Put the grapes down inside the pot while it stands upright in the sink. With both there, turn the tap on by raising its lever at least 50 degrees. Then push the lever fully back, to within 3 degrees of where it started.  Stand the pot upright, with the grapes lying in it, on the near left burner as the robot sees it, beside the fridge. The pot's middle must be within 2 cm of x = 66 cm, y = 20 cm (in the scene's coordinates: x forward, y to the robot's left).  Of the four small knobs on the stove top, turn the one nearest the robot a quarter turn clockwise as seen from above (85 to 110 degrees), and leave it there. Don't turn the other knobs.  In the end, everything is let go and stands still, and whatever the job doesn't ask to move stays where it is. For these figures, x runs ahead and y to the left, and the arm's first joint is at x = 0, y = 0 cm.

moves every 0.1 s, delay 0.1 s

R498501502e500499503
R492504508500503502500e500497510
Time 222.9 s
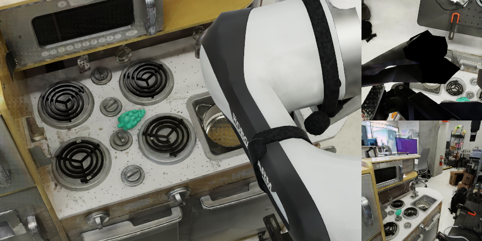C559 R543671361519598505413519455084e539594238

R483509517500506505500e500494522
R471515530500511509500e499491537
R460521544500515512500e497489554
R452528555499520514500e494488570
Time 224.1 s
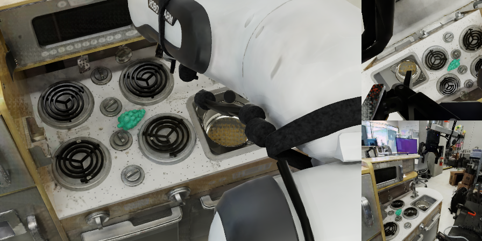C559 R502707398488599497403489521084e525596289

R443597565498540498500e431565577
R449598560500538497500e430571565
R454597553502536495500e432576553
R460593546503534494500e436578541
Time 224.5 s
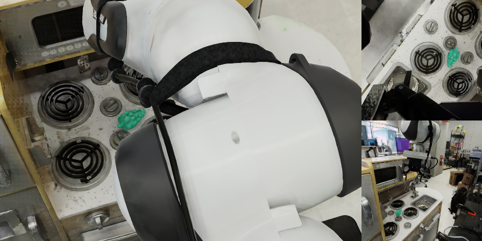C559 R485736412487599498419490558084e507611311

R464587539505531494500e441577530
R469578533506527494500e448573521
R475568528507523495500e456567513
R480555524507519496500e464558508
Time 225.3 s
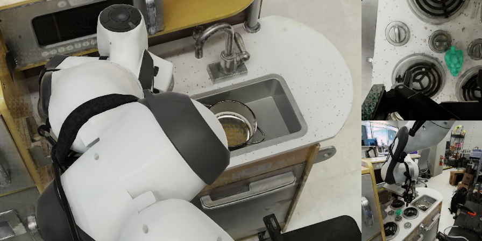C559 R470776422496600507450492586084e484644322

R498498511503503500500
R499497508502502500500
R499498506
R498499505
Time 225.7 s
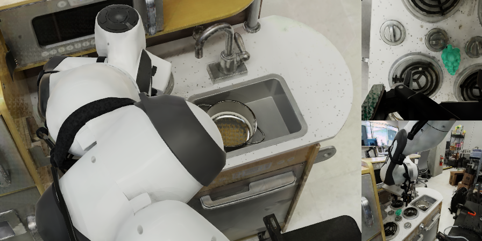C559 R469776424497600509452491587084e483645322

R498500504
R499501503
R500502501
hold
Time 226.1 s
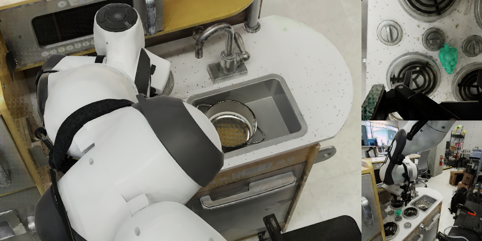C559 R469776425497599510453490587084e483646322

hold
hold
hold
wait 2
R499504503500500500477
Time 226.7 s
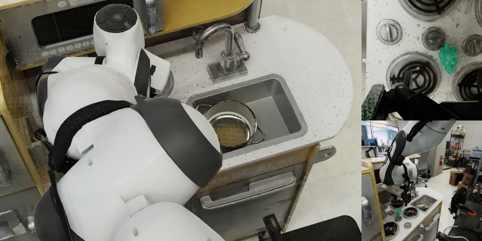C559 R469777425497599510453490587084e482647322

R498508505500499500477
R497521513500498501479
R496533520499498501489
R497531518
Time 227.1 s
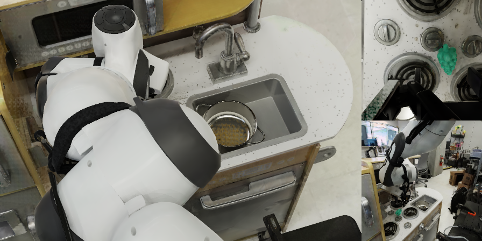C559 R469779426497599511452490587062e482649323

R496535518
R494535517498498502500
R492526513498498502500
R493526510497499502500
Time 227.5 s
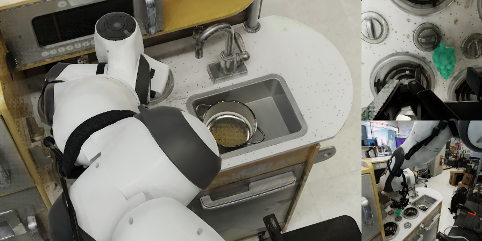C559 R469788431498599512450489586061e483659326

R494524507497499502500
R495521505497500502500
R496519504497500502500
R496517503497500502500
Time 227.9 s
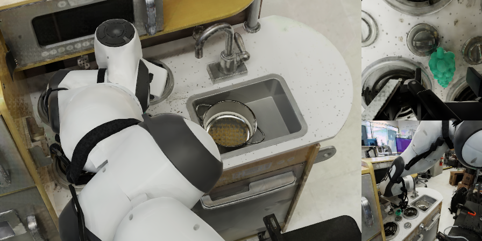C559 R468795434498599512449489586061e484667328

R497514502497500502500
R497512501497500502500
R498510501496500502500
R498510500496500502500
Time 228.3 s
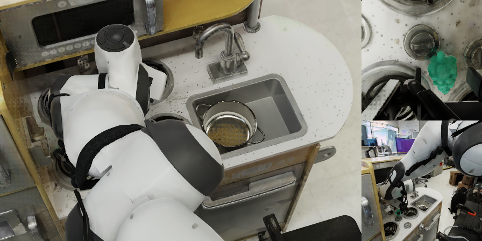C559 R467799434498599512449489585061e485671329

R498509500497500502500
R499509500497500502500
R499507499497501502500
R499504499497501502500
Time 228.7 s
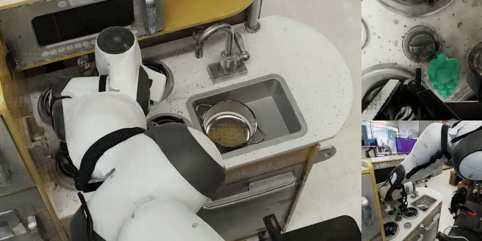C559 R467801435498599512449489585061e486674329

R499502499497500502460
R499501499497500502460
R499500499497500502460
R500501499497500502460
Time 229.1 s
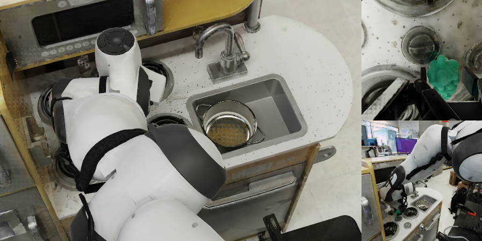C559 R467802435497599512449489586045e486675329

R501501499497500501460
R501501499498500500460
R501501498499499500460
R500501498
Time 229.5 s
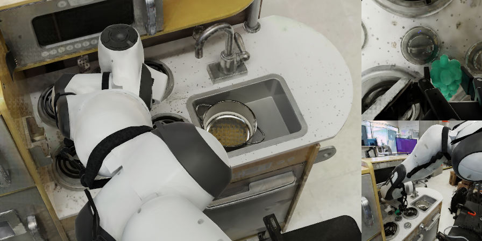C559 R467802435496599509450490586041e488675330

R500501498
R500501498
R500501498
R500501498
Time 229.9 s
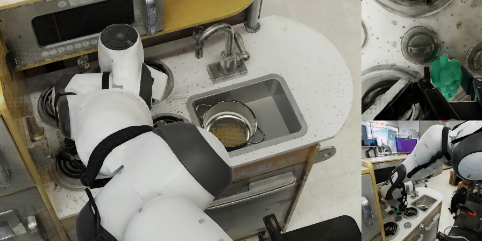C559 R467802435496599509450490586041e488674330

R500501498
R500501498
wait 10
R501494497
R502488496
R504472493
R506456492500498499490
R517452493500491499490
R527452496501484498490
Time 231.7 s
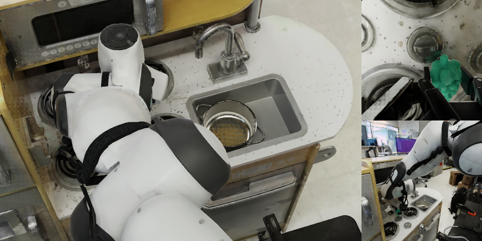C559 R467799433496600508448491585041e487670330

R539462500501479497490
R545473503502477497490
R546482505502476498490
R545486508502475498490
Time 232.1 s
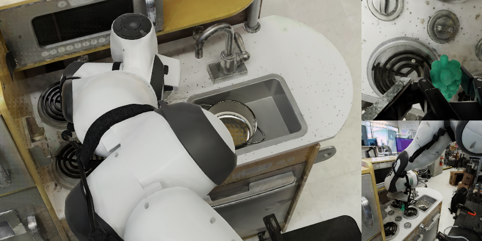C559 R476792431498600507432493573041e488661330

R543487509503474498490
R542485511503474498490
R541485512503474498490
R541484512503475498490
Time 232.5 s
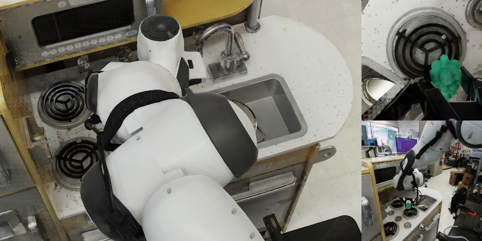C559 R489793431498600507415495552041e494658333

R542484513503475499490
R543484513503475499490
R544484513503475498490
R545485513504475498490
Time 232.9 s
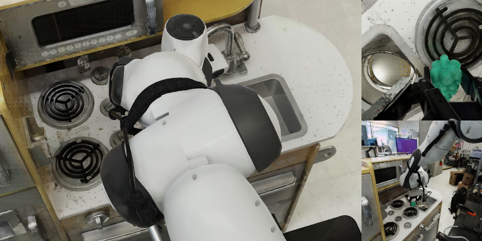C559 R500793432498600507404497527041e500656335

R544485513504475498490
R542485513504476498490
R533485512503482498490
R530485512503485498490
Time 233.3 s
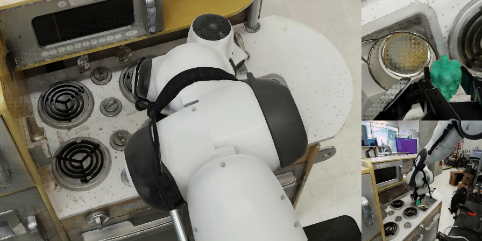C559 R511794433498600508400498502041e507654338

R526485512503487498490
R525485512503488499490
R524485511503490499490
R523485511503492499490
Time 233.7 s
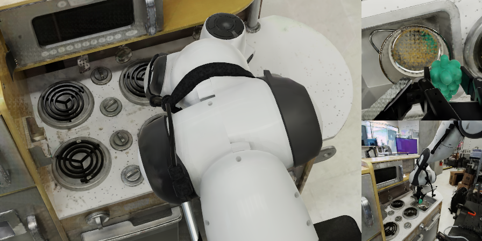C559 R516794433498600507401499487041e511654339

R522485511503494499490
R521486511503494499490
R521486511503494499490
R522486511503494499490
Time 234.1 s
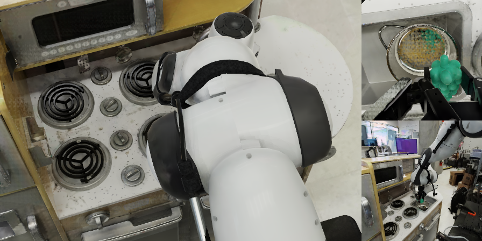C559 R520794433498600507402500480041e514654339

R520486511503496499490
R517485511503498499490
R514485511503500499490
R512485511503500499490
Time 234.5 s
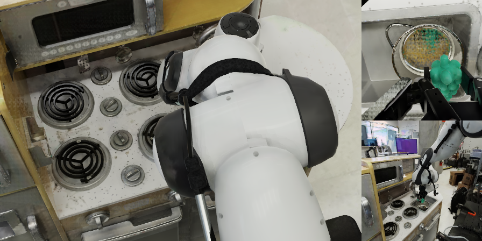C559 R522794434498600507403500475041e515653340

R512485510503500499490
R512486510503501499490
R512487508
R509491505
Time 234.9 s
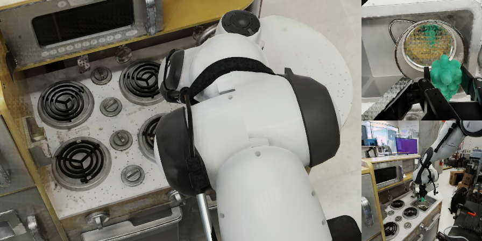C559 R523792435498600509403501475041e516653339

R506496502
R503500500
R501502499
R500502499
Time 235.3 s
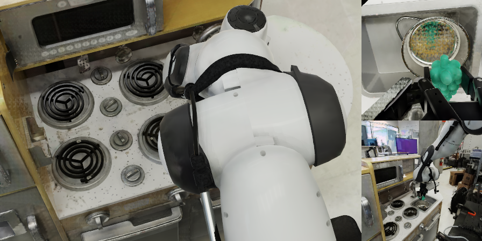C559 R525790436498599510403501476041e517651339

hold
hold
hold
hold
hold
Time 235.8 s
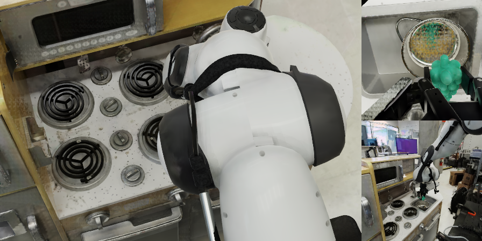C559 R525790436499599510403501476041e517651339

hold
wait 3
R500507501
R501514500
R503528499
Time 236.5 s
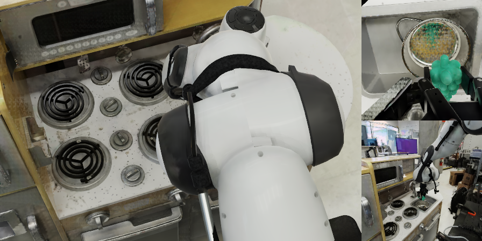C559 R525790436499600510403502475041e516652339

R504541499
R503538502
R500539506
R498537509502500503490
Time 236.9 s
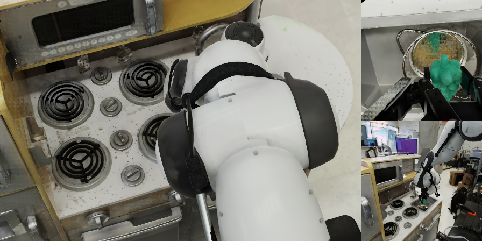C559 R527799433501600509403504475041e516657340

R497528511502501503490
R496527512502501504490
R496524512501501504490
R495523512501501504490
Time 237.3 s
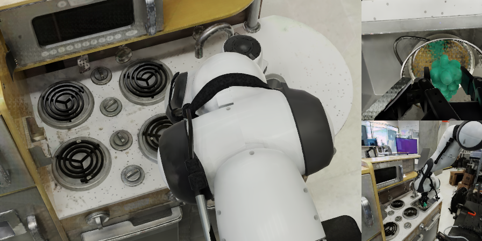C559 R528807432502600509403504474041e516663341

R495521511501501504490
R495516510501501504490
R495514509501501504490
R495513509501502504490
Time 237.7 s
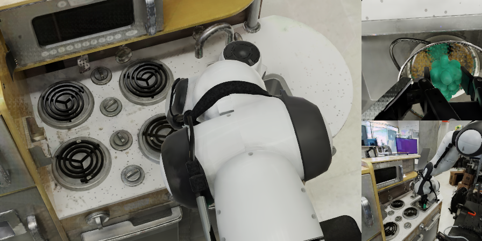C559 R528811433502600509404504474041e517668342

R495513509501502504490
R495512509501502504490
R495512508501502504490
R495513508501502504490
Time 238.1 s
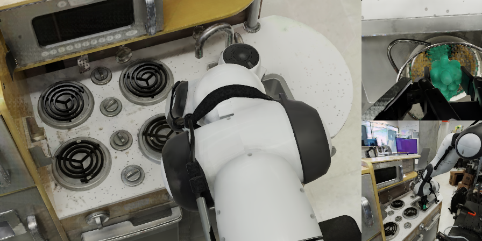C559 R528813433502600509404504474041e517670342

R495511508501502504514
R496509508501502504513
R496507508501502504513
R496505508501502504508
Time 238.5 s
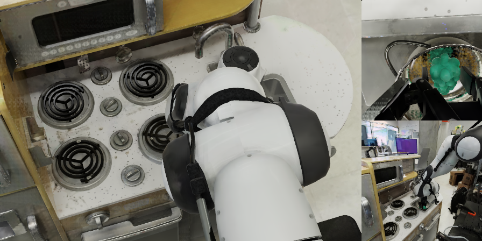C559 R528815433502600509404504473049e517672342

R495504508501502504500
R495505507501502504500
R496504506501502503500
R498504504
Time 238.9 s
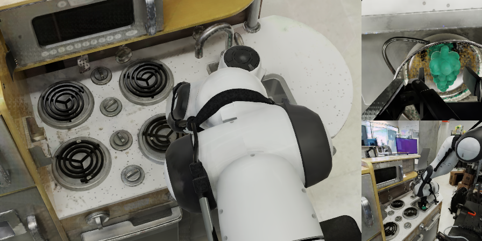C559 R527816434500599510403503474053e518673342

R499502502
hold
hold
hold
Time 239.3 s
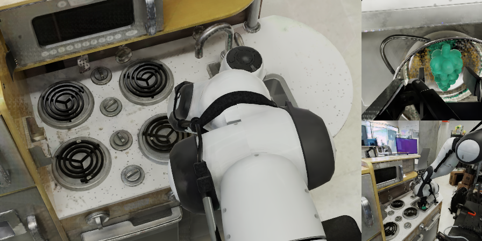C559 R527817435499599511403502476053e519675342

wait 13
R501499498
R501499498
R501493498
R501486498
R501469499
R501454498
R502441499499500500460
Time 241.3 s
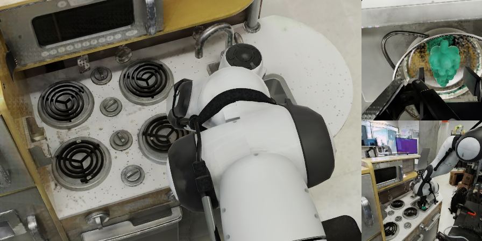C559 R527813436499599512403502476053e519671342

R504434497498500500460
R511440504501494500460
R519448512505489500460
R525465519509483499468
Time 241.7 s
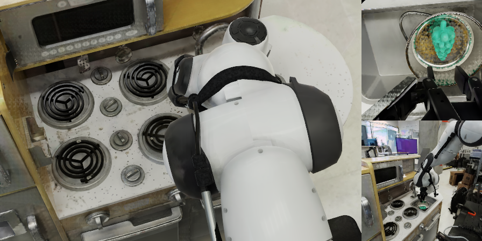C559 R528796440499599514403503474027e519659341

R529478526512480499478
R528489533516478499487
R526495538517477498500
R523500544519478497500
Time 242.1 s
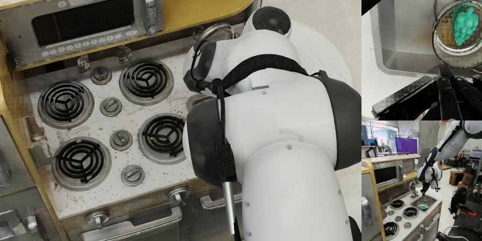C559 R536788447497597524410508458000e526655341

R520505550520479496500
R517511554521481496500
R515515553520483497500
R513515546517488497500
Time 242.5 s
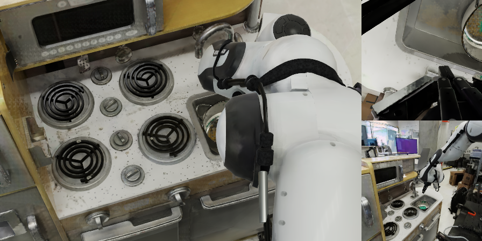C559 R541788456494592538421518442000e535660342

R510515541515492498500
R507513537513495499500
R504510533512497499500
R503508529510499500500
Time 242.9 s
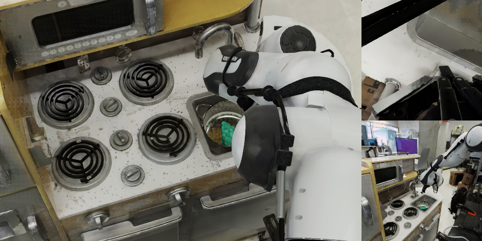C559 R542793463491589546426525437000e540670343

R504507526509500500500
R505505524508500500500
R506504522507500499500
R505503521507500499500
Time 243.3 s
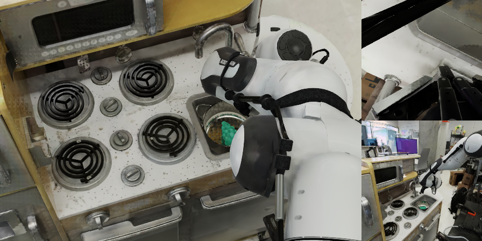C559 R540795467490587549427527438000e540677343

R503502520506500499500
R501502519505500499500
R502501516504500499500
R504501513504500499500
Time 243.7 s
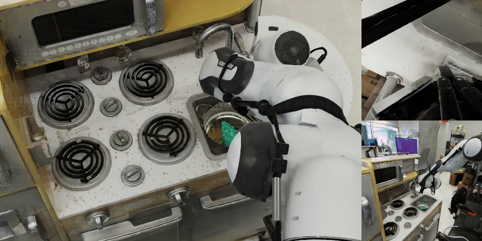C559 R539795470490585551427528438000e539680343

R507501511503500499500
R508501510
R508501510
R508501509
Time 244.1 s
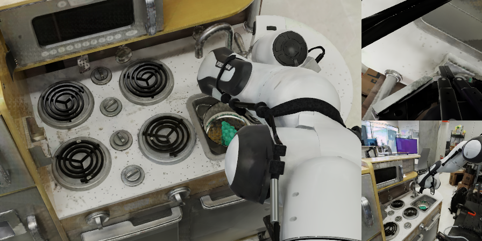C559 R539796471490585552427529438000e538682342

R508500508
R507499507
R505497506
R502497504
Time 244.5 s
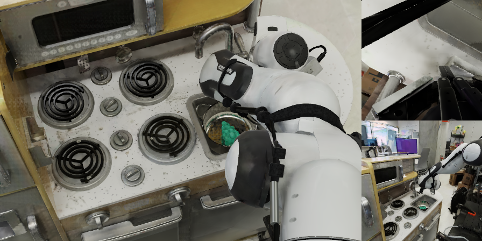C559 R541797472491584553428531438000e539685342

R500497502
R498498500
R498499499
R498499499
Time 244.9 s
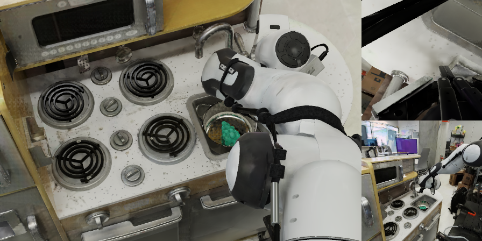C559 R542796473491584554427531439000e539685342

R498499499
R498499499
R498499499
R498499499
R498499499
R498499499
R496499500
R494499501
R493499502
R491499503
R489498504
R488498505
R488498505
R488498506
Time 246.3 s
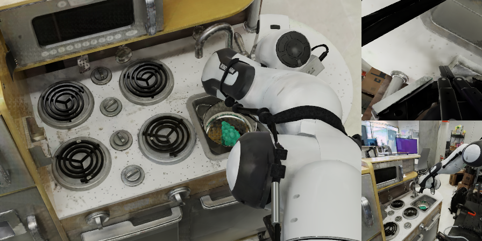C559 R541796473491584553427531439000e539685342

R488498506
R488498506
R488498506
R488498506
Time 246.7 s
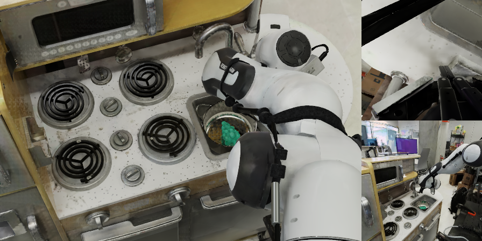C559 R541796473491584553427530439000e539685342

R488498506
R488498506
R488498506
R488498506
R488498506
R488498506
R488498506
R487498507
R485499507
R485500508
R485502509
R485503510
R485504511
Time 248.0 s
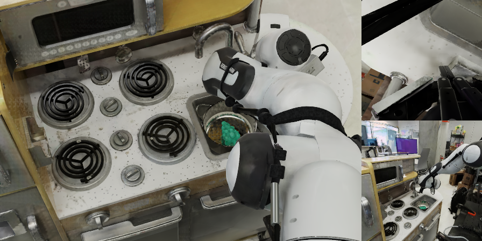C559 R541797473491585552427529439000e539686342

R485504512
R485503512
R487500511
R488498511
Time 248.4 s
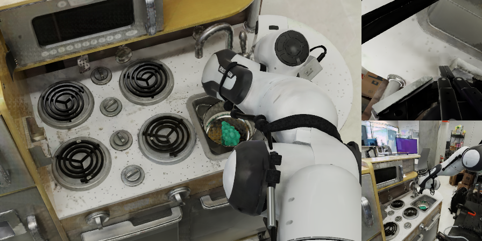C559 R541799474490585552427529439000e538690341

R488496510
R488495509
R488494509
R488494509
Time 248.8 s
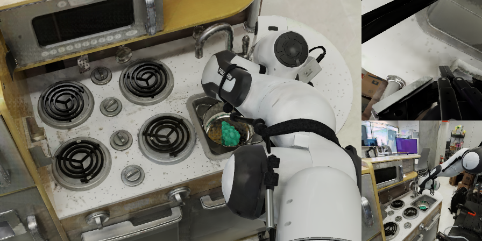C559 R541800474490585552427529439000e538692340

R488494509
R488493508
R488493508
R488492508
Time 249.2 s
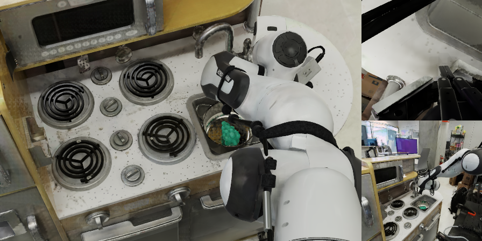C559 R541800474491585552427530439000e537693340

R488492508
R489492508
R489492508
R489492508
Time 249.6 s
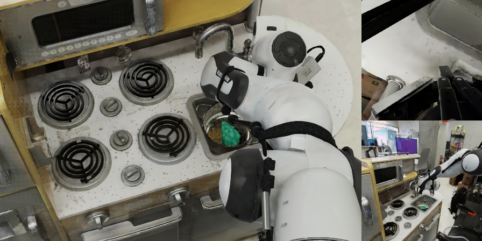C559 R541800474491585552427530439000e537693340

R490492507
R491492505
R493492504
R494492502
R494490501
R494488500
R494486499
R495484498
R495483497
R495482496
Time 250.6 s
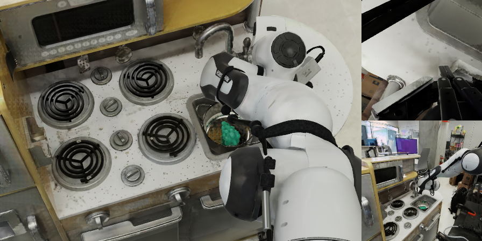C559 R541800474492585552427530439000e537692340

R495482496
R496482495
R496482495
R496482495
